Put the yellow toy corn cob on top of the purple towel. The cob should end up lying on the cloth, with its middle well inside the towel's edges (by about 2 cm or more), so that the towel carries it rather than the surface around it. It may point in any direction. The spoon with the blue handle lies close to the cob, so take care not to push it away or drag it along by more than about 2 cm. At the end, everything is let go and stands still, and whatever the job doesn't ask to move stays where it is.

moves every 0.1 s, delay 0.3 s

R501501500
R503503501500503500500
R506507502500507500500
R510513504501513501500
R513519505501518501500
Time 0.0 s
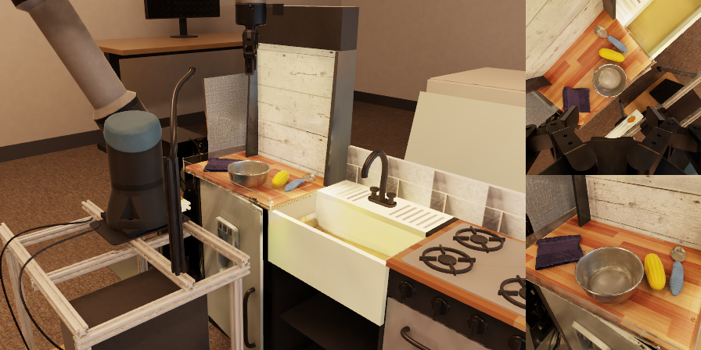C520 R489548551499600499496499400085

R517525507501523502500
R520530508501528502500
R522535508501532502500
R524540509502536502500
R525544509502540503500
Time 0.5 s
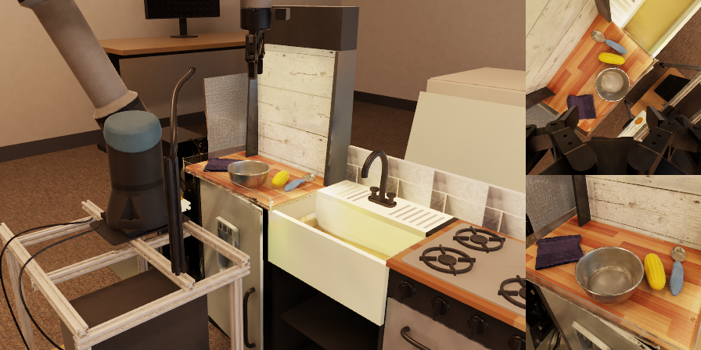C520 R492551552499600500482500402085

R525548509502543503500
R525551509502545504500
R524553508501547504500
R523555508501548505500
R521556507501548505500
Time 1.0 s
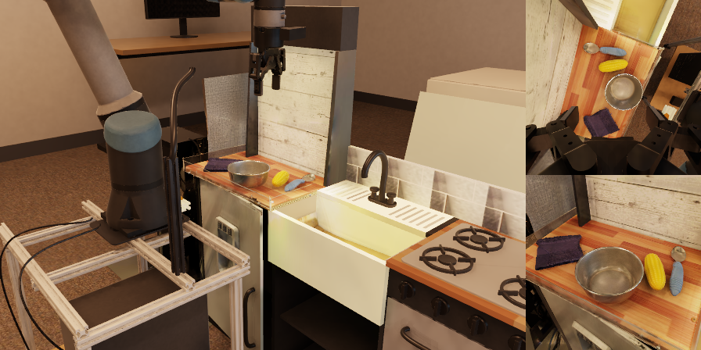C520 R501564556497600503442501418085

R519556507501548506500
R516556506501548506500
R514555505501547506500
R511553504500546506500
R509551503500544506500
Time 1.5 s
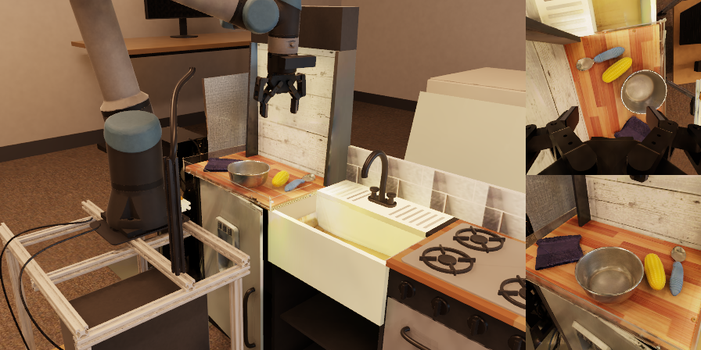C520 R508580558495600506410499456085

R506548503500542506500
R504544502500538506500
R502540502500535506500
R501535501500530505500
R500530501500526505500
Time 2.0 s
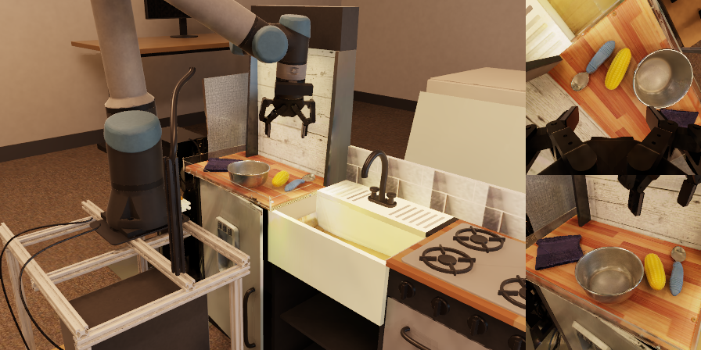C520 R512593559494599509400494497085

R499525500500521504500
R499518500500515503500
R498513499500510502500
R498508499500505502500
R497506499500503501500
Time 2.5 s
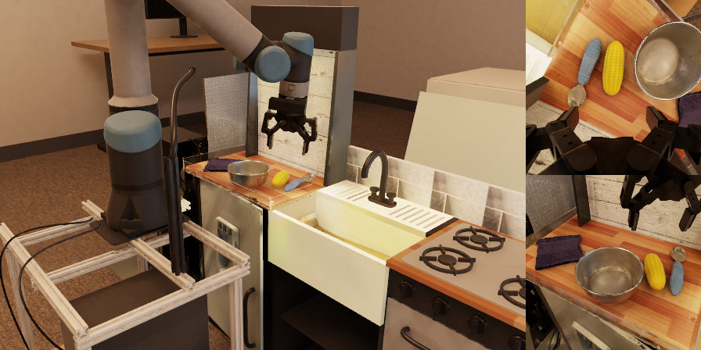C520 R513602560492599512404490527085

R497504499
R497503499
R498503499
R498502499
hold
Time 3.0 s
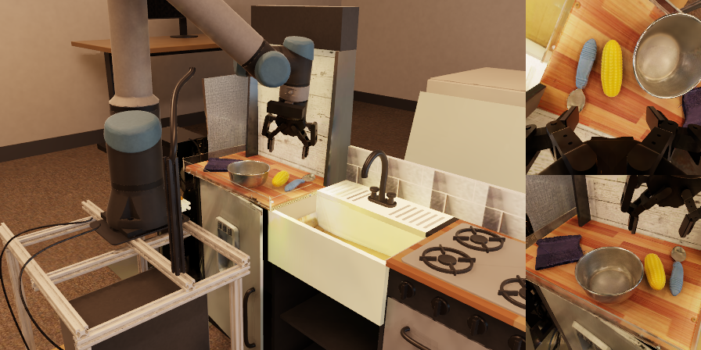C520 R513604560492599512406489533085

hold
hold
hold
hold
R501503500500500500460
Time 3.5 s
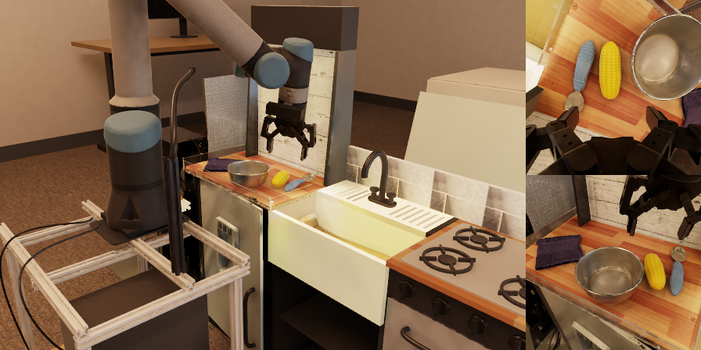C520 R512605560492599512406488533085

R500507500499500500460
R500513500499500501460
R499518500
R499521499498500501465
R498522499497500501478
R497522497497500501492
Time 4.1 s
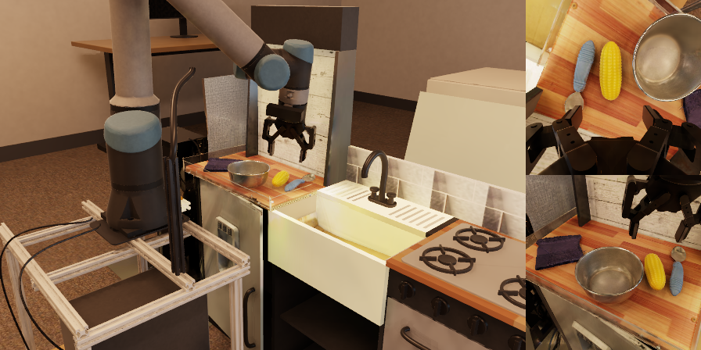C520 R512606560492599512407488533070

R497522496497500501500
R496520494
R496518493
R496514493
R497511493
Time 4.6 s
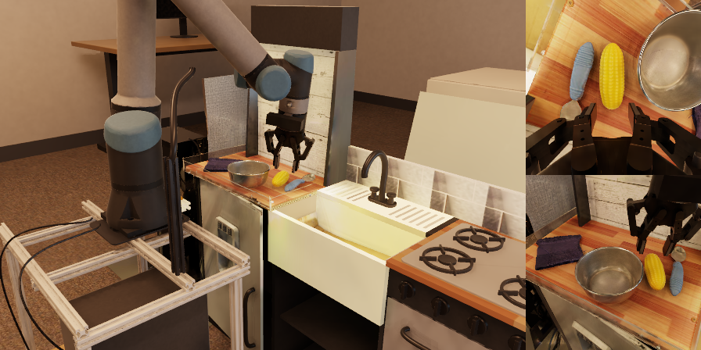C520 R512613559490599509407488534041

R497507494
R498504495
R499502497499500500460
R499500498499500500460
R500498499499500500460
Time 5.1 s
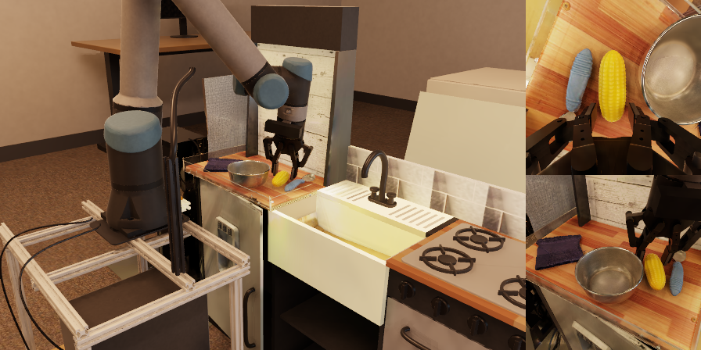C520 R511617557490599509407488534041

R500497499
R500496500500500500467
R500495500500500500473
R501492501500500500474
R501489501500500499474
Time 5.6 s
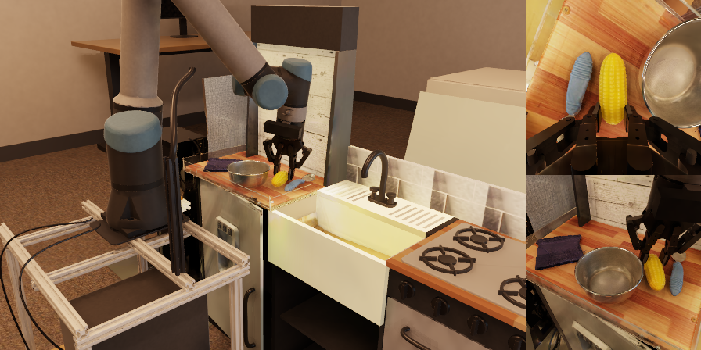C520 R510617556490599508407488534026

R502484501
R503480501
R503477500
R504474500
R503479500
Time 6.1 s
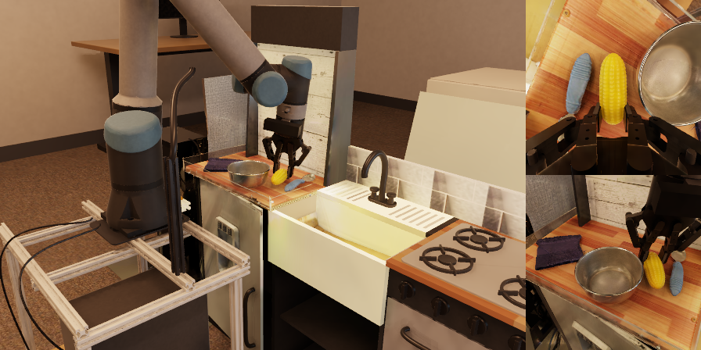C520 R510615556490599508407488534026

R502478501
R501478502
R500476503
R499475503
R498474503
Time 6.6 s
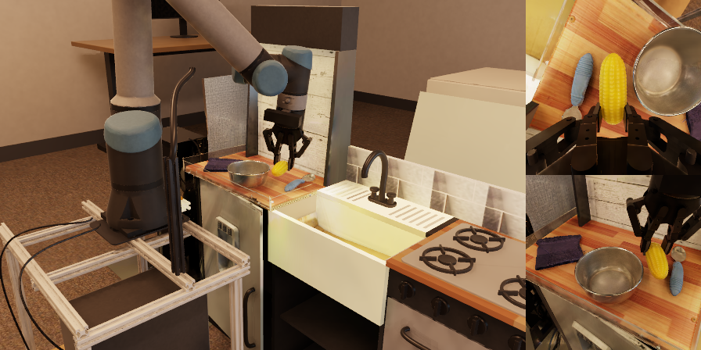C520 R510609556490599508407488534026

R499479503
R499484503
R500490502
R501493502
R501495501
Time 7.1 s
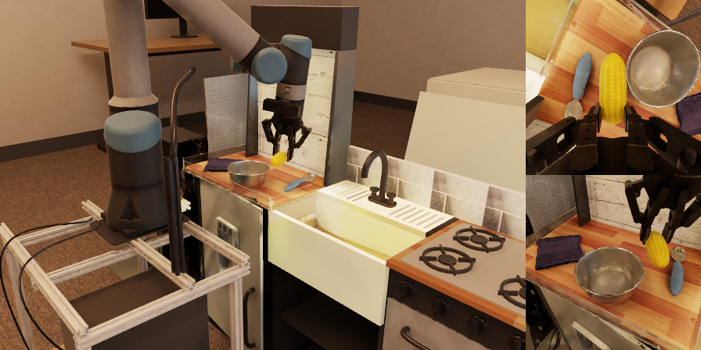C520 R510603557490599508407488534026

R501496501
R501497501
R501498501
hold
hold
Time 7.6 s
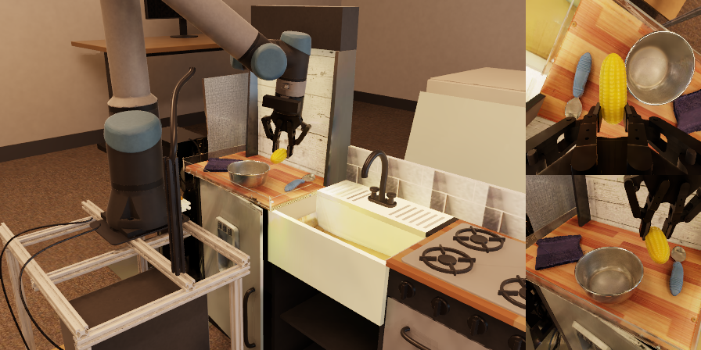C520 R509601557490599508407488534026

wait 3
R496501506
R484503522
R466505544
R445507565
R423509580
R406511585
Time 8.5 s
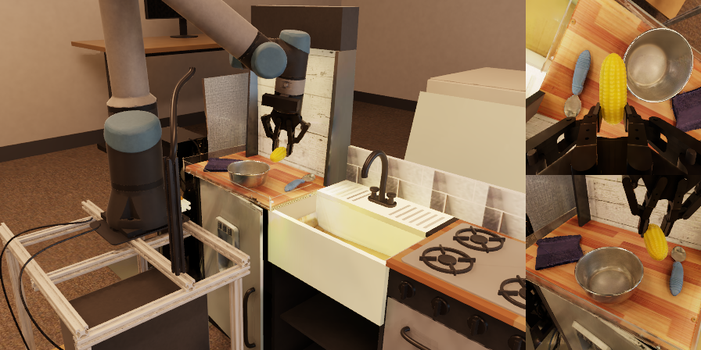C520 R508600560491599508407489534026

R422509566
R419509559
R424509548
R435508537
R452506525
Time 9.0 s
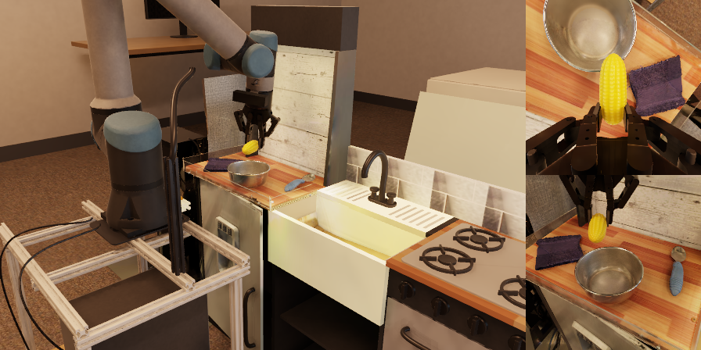C520 R486602583491599508407489534026

R469505514
R483504507
R491503503
R495503500
R497503499
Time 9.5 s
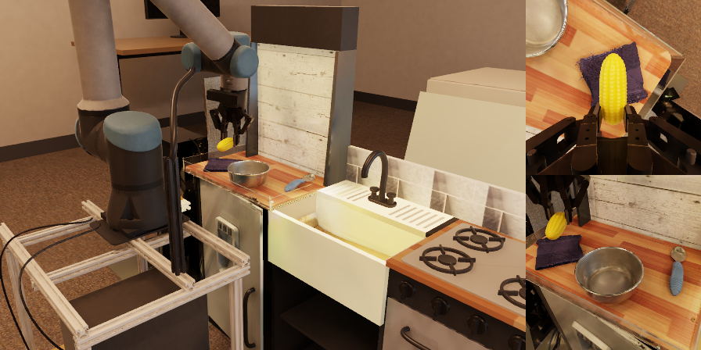C520 R472603592491599508407489534026

R498503499
R499502499
hold
hold
hold
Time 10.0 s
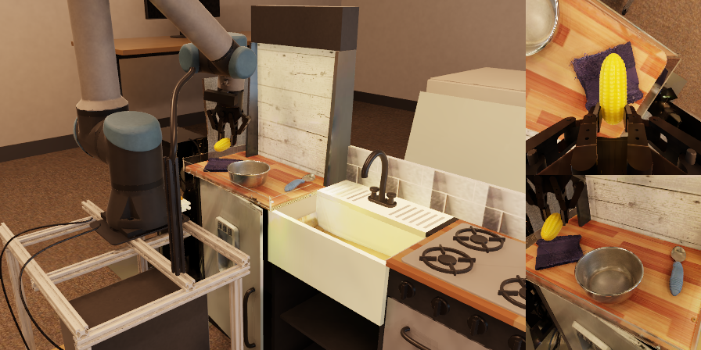C520 R470604592491599508407489534026

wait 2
R501503500
R501507500
R501513500
R500518500
R500521500
R500523500
R500520500
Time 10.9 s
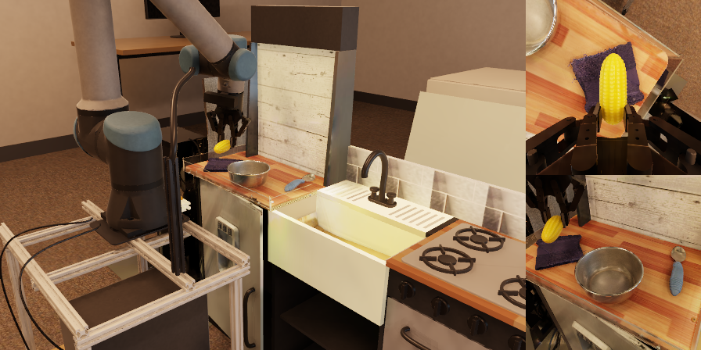C520 R470606592491599508407488534026

R500518500
R500514500
R500511500
R500507500500500500532
R500504500500500500532
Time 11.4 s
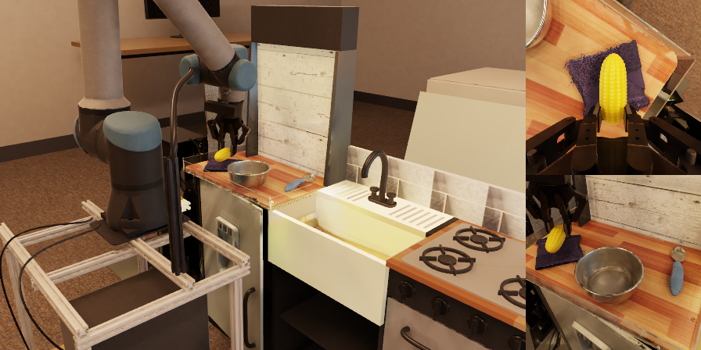C520 R470612592491599508407488534026

R500502500500500500532
R500501500500500500532
R500496500500500500530
R500491500500500500515
R500485500
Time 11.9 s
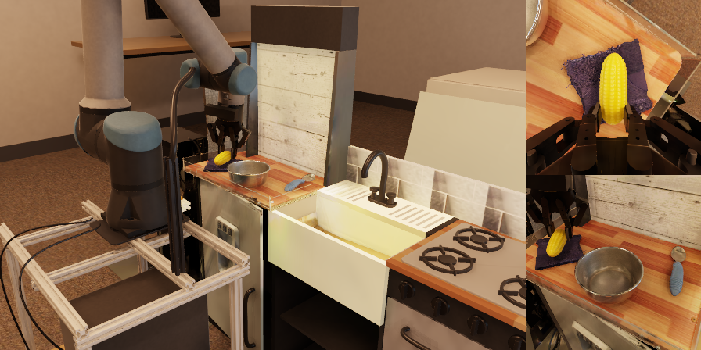C520 R470614592491599508407488534035

R501479500
R501475501
R501473501
R501472501
R501472501
